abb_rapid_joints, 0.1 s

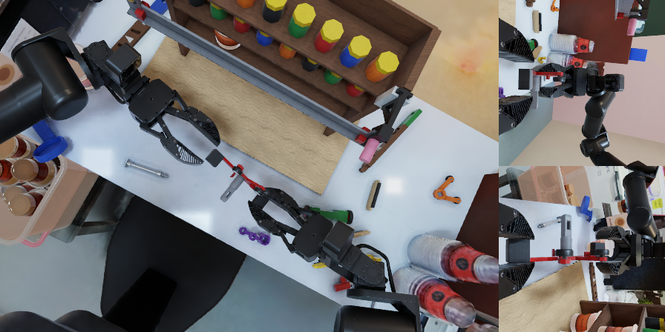R joints 14 -49 -3 -128 -31 28 59, 329 -123 179, 13 90 -42, 97 -20 -12, 27. L joints -22 40 -31 -101 40 13 -71, 363 15 229, -21 -98 -8, -97 20 12, 41. Camera 303 -47 840, 12 -4 -99, 47 -88 9
T_ROB_R: MoveAbsJ [14.4,-49.4,-2.7,-127.5,-31.0,27.7,58.6], vmax, fine, tool0;
T_ROB_R: g_MoveTo 26.9;
T_ROB_L: MoveAbsJ [-21.6,39.8,-30.7,-101.4,40.0,12.9,-71.2], vmax, fine, tool0;
T_ROB_L: g_MoveTo 41.2;

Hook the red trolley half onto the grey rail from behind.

T_ROB_R: g_MoveTo 0.0;
T_ROB_L: MoveAbsJ [-21.8,39.0,-31.5,-101.8,39.5,13.5,-70.3], vmax, fine, tool0;
T_ROB_L: g_MoveTo 41.4;
